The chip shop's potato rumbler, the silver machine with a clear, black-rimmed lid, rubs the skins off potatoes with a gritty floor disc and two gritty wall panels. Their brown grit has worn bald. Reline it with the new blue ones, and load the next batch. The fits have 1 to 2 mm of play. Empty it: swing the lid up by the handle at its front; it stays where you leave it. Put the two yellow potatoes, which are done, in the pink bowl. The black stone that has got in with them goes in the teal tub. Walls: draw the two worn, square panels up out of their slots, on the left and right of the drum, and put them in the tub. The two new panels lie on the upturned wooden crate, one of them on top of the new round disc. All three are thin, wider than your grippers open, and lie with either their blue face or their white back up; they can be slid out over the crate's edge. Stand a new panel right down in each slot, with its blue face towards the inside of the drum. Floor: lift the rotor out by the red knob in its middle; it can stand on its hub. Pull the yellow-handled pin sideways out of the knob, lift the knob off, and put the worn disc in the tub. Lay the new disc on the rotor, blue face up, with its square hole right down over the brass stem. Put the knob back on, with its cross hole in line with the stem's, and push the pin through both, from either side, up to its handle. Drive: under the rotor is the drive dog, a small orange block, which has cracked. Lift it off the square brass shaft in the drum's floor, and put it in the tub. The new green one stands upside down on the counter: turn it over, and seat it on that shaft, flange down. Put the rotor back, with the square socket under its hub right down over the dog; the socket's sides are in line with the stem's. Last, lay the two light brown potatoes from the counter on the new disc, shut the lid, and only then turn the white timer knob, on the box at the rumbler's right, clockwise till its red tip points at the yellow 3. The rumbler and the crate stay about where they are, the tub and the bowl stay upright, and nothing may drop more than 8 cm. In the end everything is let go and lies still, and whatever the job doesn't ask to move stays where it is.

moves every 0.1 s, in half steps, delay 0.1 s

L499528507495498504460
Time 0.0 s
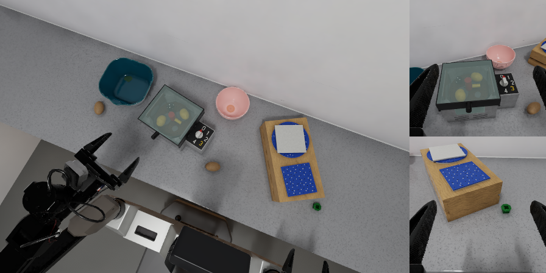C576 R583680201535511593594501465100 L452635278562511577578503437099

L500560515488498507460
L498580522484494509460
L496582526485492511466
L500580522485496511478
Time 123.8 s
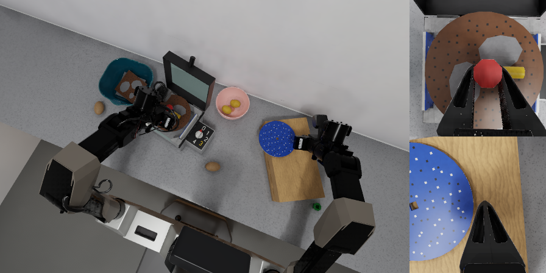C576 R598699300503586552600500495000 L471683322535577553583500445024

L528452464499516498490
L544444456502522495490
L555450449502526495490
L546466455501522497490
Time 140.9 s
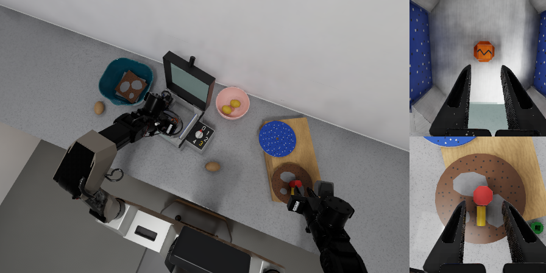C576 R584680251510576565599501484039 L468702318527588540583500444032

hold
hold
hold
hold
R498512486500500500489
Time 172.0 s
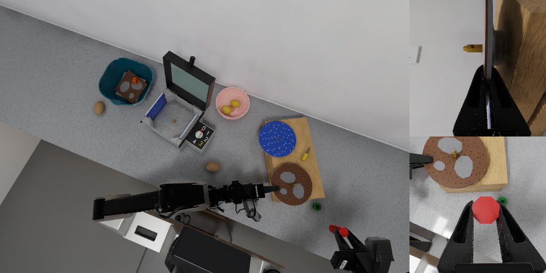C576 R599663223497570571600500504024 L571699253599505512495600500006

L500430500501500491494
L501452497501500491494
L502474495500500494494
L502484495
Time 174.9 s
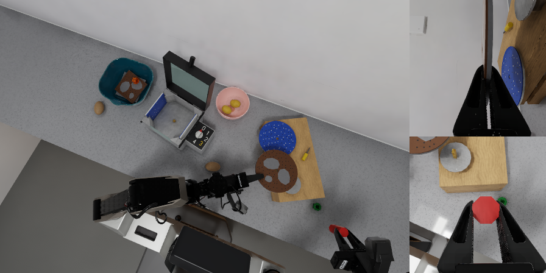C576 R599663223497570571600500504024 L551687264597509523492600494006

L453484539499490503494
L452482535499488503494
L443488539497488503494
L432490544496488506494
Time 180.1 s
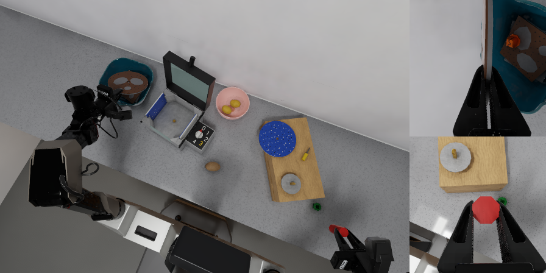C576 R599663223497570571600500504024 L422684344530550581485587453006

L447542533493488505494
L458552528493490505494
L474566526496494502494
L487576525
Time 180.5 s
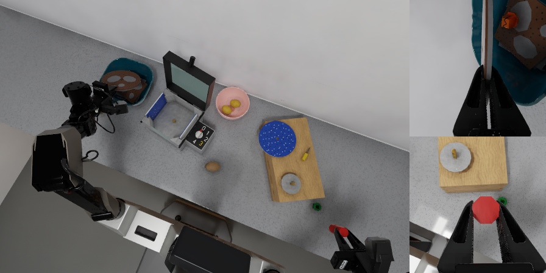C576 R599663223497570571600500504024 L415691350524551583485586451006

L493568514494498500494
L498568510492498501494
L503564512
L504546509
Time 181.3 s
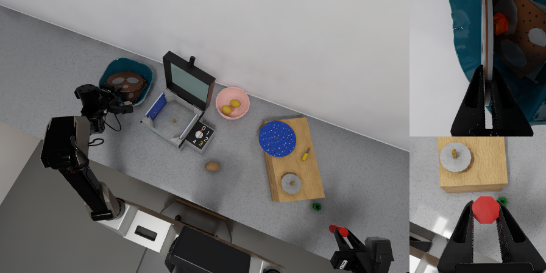C576 R599663223497570571600500504024 L414703354523551583485586451017

L498510496
L498508496
hold
L496488486
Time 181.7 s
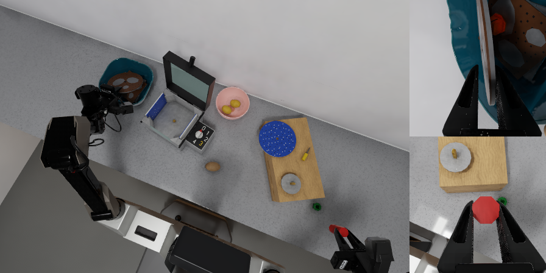C576 R599663223497570571600500504024 L414704353523552582486585450017

L491476473
L489462468
L485446469
L487444475
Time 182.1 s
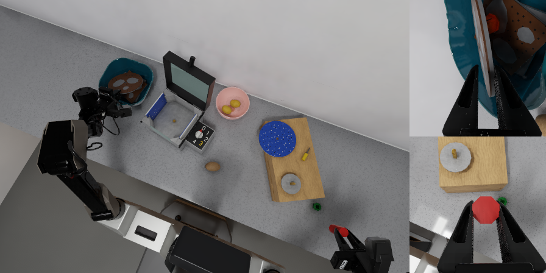C576 R599663223497570571600500504024 L413701348524554581486584448018

L489448479
L493468488
L494484496
L497494499
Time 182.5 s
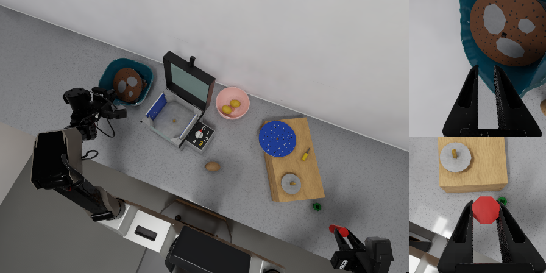C576 R599663223497570571600500504024 L412694345523552582486585450018

hold
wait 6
L524492486500506500510
L551486472497512499510
L550486475499512498505
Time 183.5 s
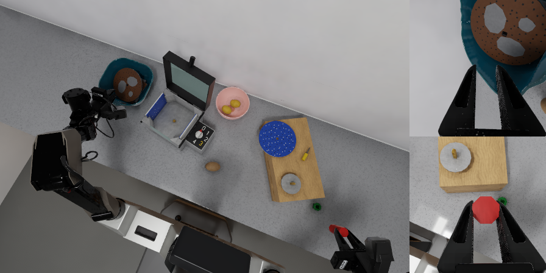C576 R599663223497570571600500504024 L415694343525554581485584449026

L556482474501512497500
L564484467501514497500
L575484462499516498500
L554486473501510497500
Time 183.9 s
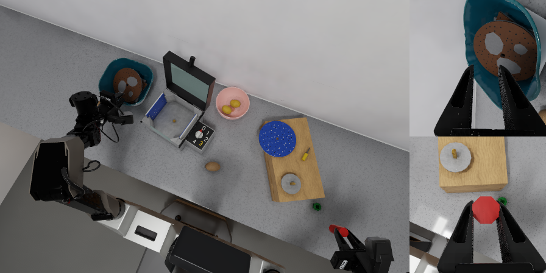C576 R599663223497570571600500504024 L425691338532553578481585450027

L554486473501510497500
L562488467501512497500
L575486462500516496500
L553490471500510496500
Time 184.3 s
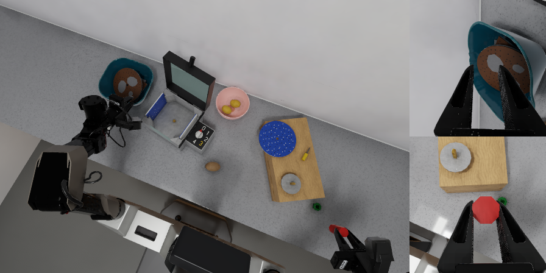C576 R599663223497570571600500504024 L436689333538552576479585452027

L553490471501510497500
L563492465503512497500
L576490459502516495500
L555494471501512497500
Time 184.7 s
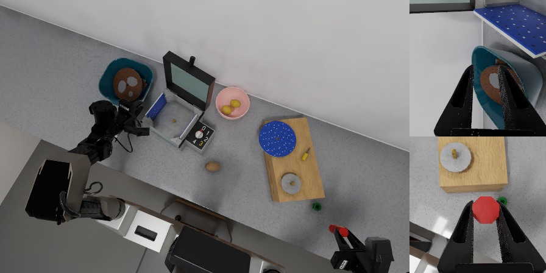C576 R599663223497570571600500504024 L446687328544551574477586454027

L553494471503512497500
L564496467502512495500
L576496459502514495500
L555496471503512497500
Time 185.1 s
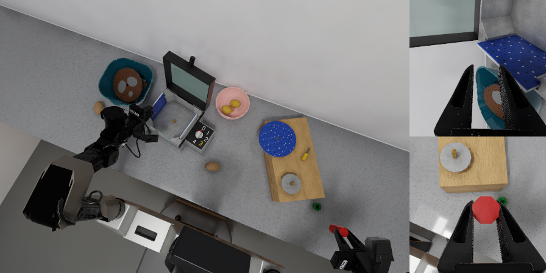C576 R599663223497570571600500504024 L457686323549549572476587457027

L554498469503512497500
L562500466502512495500
L577502457502516495500
L554502469501512497500
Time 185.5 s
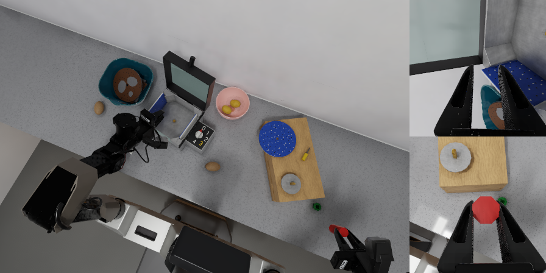C576 R599663223497570571600500504024 L467685318555545570475589462027

L556504468502512495500
L562504467502512495500
L576510458502516495500
L552510470500512496500
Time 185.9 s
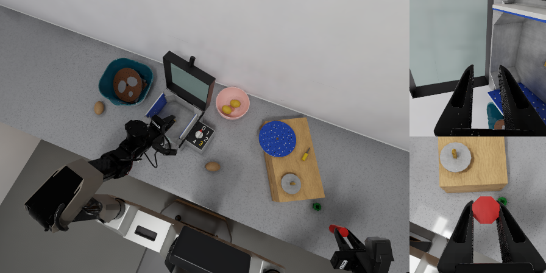C576 R599663223497570571600500504024 L478684313561541567476591467027

L554512469501512497500
L564510467503512497500
L578510459502516495500
L554512469498512496500
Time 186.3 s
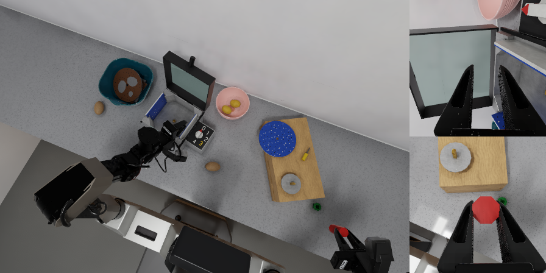C576 R599663223497570571600500504024 L489685307567538564476593471027

L554512473500512496500
L565508473504512494500
L577512466504514494500
L554512473501510497500
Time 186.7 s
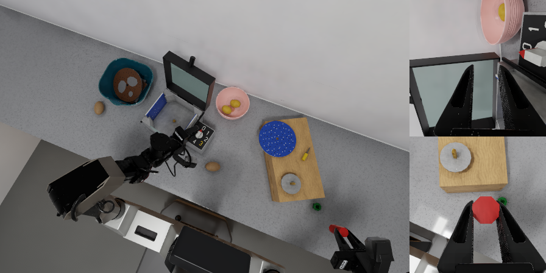C576 R599663223497570571600500504024 L499686303573533560477594475027

L555514477501512497500
L567512479503512497500
L580514473504514494500
L554516480504510498500
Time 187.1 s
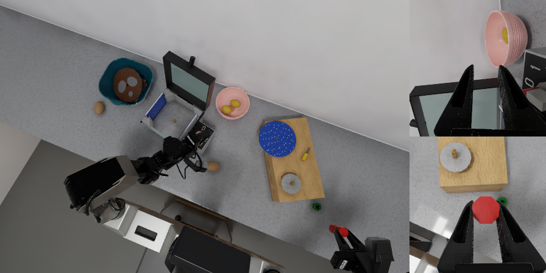C576 R599663223497570571600500504024 L511687300578529556479595479027

L554520480504510498500
L565520479505512496500
L579520476506514493500
L552526480501510497500
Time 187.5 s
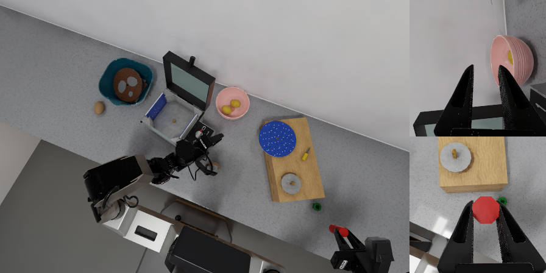C576 R599663223497570571600500504024 L522689297582524551481597485027

L551530481501508497500
L561530481505510496500
L575532477506514493500
L551534481502510499500
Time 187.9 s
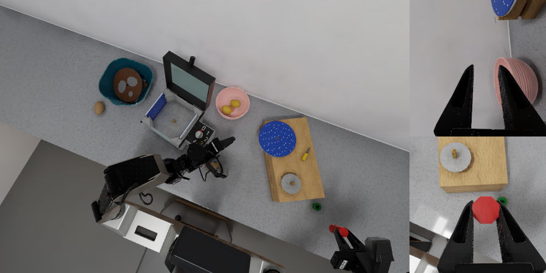C576 R599663223497570571600500504024 L533692295586519547484598489027

L544538482502508499500
L549532482503508497500
L551528481502508495500
L542532482501508497500
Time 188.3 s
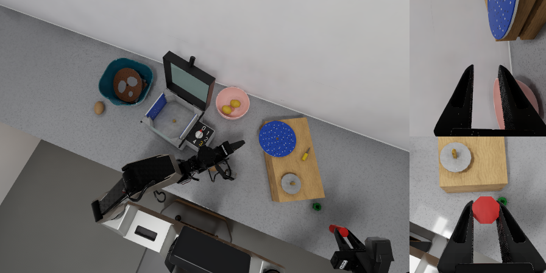C576 R599663223497570571600500504024 L542696293588516544486599492027

L531528485502506499500
L525520487502506499500
L521516489
L520512490501504497500
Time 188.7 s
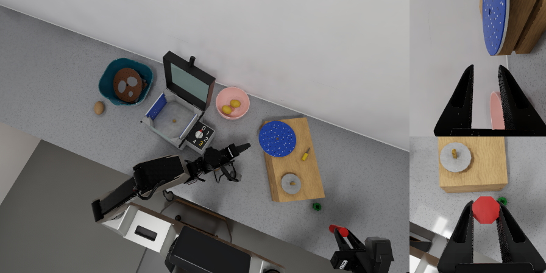C576 R599663223497570571600500504024 L546700292590515541486599493027

L517510489
L517512489501504497500
L518510490
L516510491502504499500
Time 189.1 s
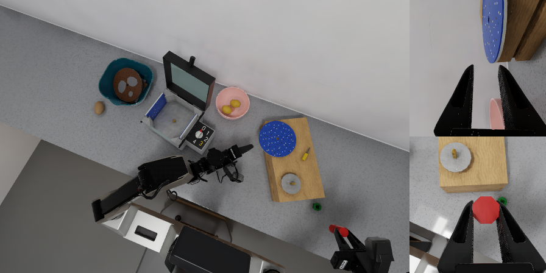C576 R599663223497570571600500504024 L549701291591513540488599494027

L510508492
L506506493
L503502492
L502500495
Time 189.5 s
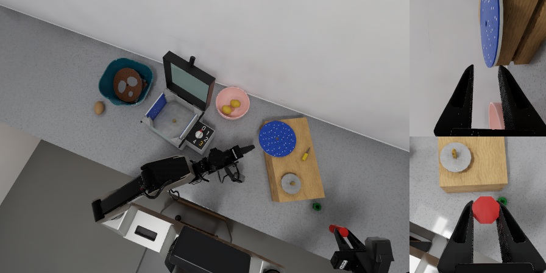C576 R599663223497570571600500504024 L550702291591513539488599495027

L501500493
L501500493
L502500495
hold
hold
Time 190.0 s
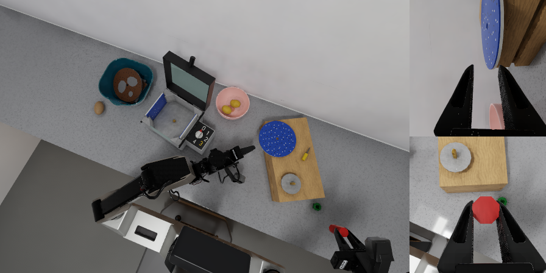C576 R599663223497570571600500504024 L551702290591513539488599495027

hold
L515516505500500496500
L528530510503500492500
L532540510502500495500
L528542510501500497500
L532524515501500493500
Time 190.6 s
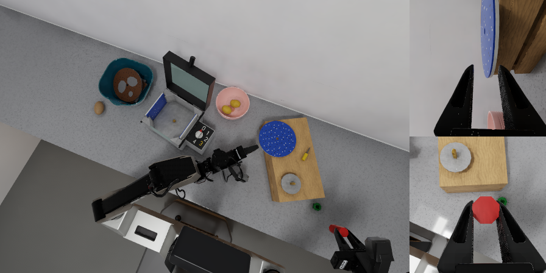C576 R599663223497570571600500504024 L556706292592508539493600497027

L538512519504500490500
L539508521504498490500
L536512520503498492500
L522512510
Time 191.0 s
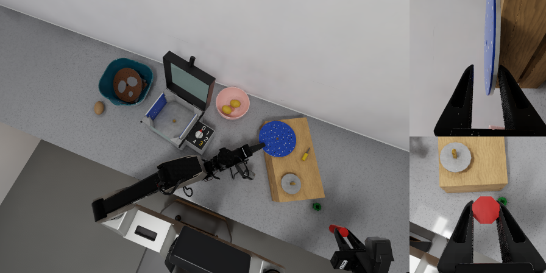C576 R599663223497570571600500504024 L564706294592499539501600500027

L507512506
L500508504
L500502504500500500473
L500500504500500500473
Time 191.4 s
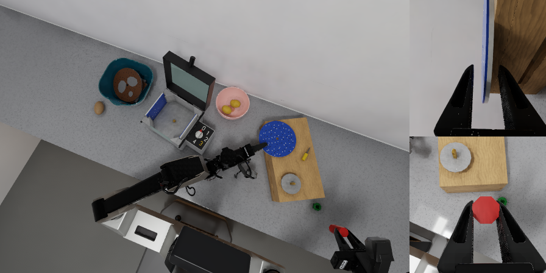C576 R599663223497570571600500504024 L565708295592499539501600500013

L500500504500500500487
L501498502500500500494
L500498500500500500494
L500498500500500500494
L500482500
L498466501
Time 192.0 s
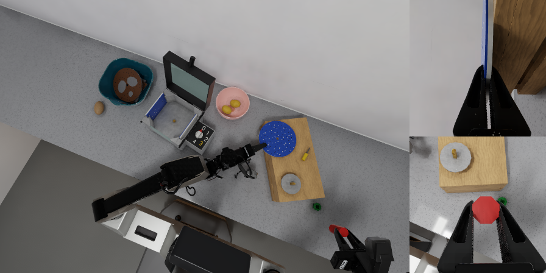C576 R599663223497570571600500504024 L565708295592500539500600500006

L498460501
L500452500
L501460502
L500470500
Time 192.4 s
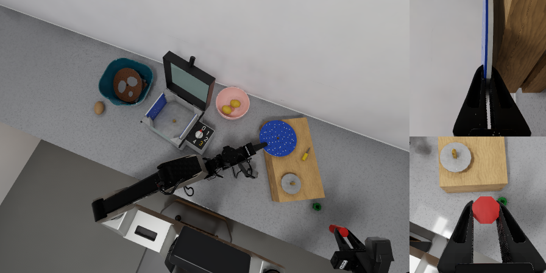C576 R599663223497570571600500504024 L565704295592502538498600499006

L500482500
L500488500
L498488501
L500488500
L500488500
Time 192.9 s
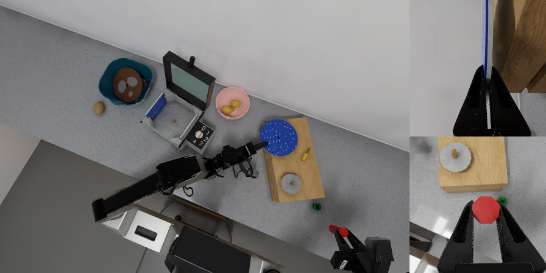C576 R599663223497570571600500504024 L565703295592502538498600499006

L500492500
L499494503
hold
hold
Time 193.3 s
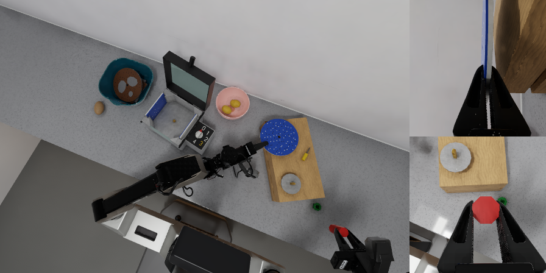C576 R599663223497570571600500504024 L565701295592501539499600500006

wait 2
L504484474499508498494
L509468449499514498494
L513456432499520498494
L515452422498522496494
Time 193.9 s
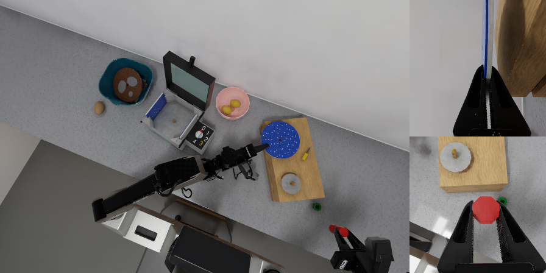C576 R599663223497570571600500504024 L566698289595501532500600499006

L513454427500520496494
L513464427499520498494
L513470423500520500494
L510478431500518500494
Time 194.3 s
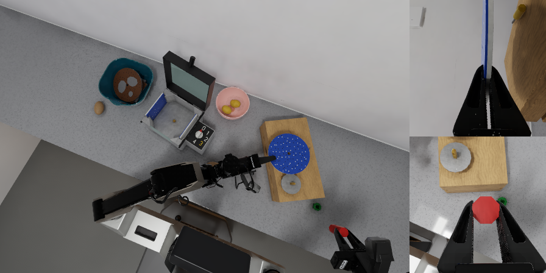C576 R599663223497570571600500504024 L568691276598499520502600499006

L509488433500518500494
L509498440501516502494
L507506445502514504494
L507506454502514504494
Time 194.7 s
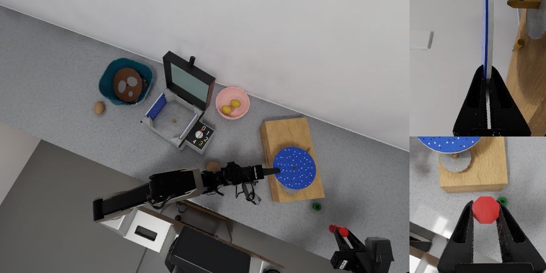C576 R599663223497570571600500504024 L570689265600498509502600499006

L505506465501510502494
L504506474501506502494
L503508475501506502494
L503510477501506502494
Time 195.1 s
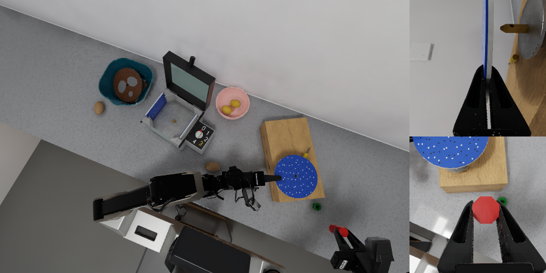C576 R599663223497570571600500504024 L570689260600499504501600499006

L502512480501506502494
L502512480501506502494
L502512480501506502494
L503510481
